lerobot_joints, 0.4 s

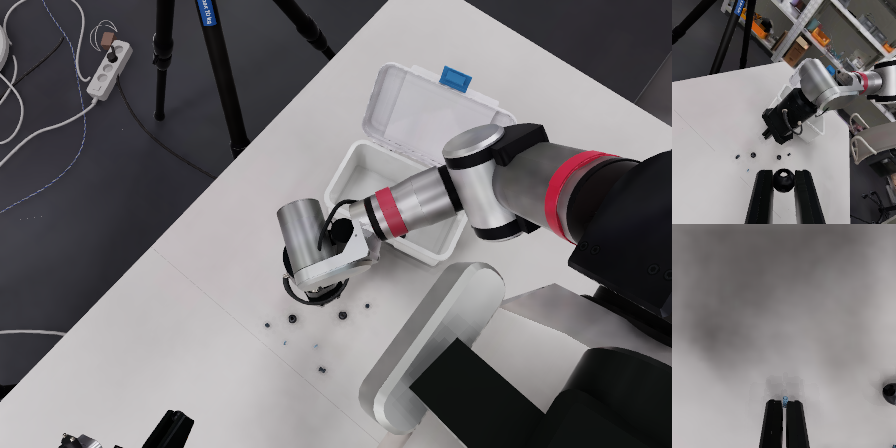R joints -48 -26 58 -73 142 -70 -104, 297 -99 23, 0 0 -100, -93 37 0, 2. L joints -9 74 -30 -102 -18 -44 -7, 276 184 272, 26 -92 -30, -69 -40 61, 14. Camera 151 19 940, 19 -24 -95, -78 -62 0
{"right_j1.pos": -48.1, "right_j2.pos": -25.8, "right_j3.pos": 58.2, "right_j4.pos": -73.0, "right_j5.pos": 142.1, "right_j6.pos": -70.0, "right_j7.pos": -104.1, "right_grip.pos": 3, "left_j1.pos": -9.1, "left_j2.pos": 73.8, "left_j3.pos": -29.9, "left_j4.pos": -102.5, "left_j5.pos": -17.7, "left_j6.pos": -43.5, "left_j7.pos": -7.3, "left_grip.pos": 16}

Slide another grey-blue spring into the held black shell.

{"right_j1.pos": -49.6, "right_j2.pos": -28.6, "right_j3.pos": 60.1, "right_j4.pos": -77.9, "right_j5.pos": 139.9, "right_j6.pos": -72.0, "right_j7.pos": -101.0, "right_grip.pos": 2, "left_j1.pos": -9.1, "left_j2.pos": 73.8, "left_j3.pos": -29.9, "left_j4.pos": -102.5, "left_j5.pos": -17.7, "left_j6.pos": -43.5, "left_j7.pos": -7.3, "left_grip.pos": 0}
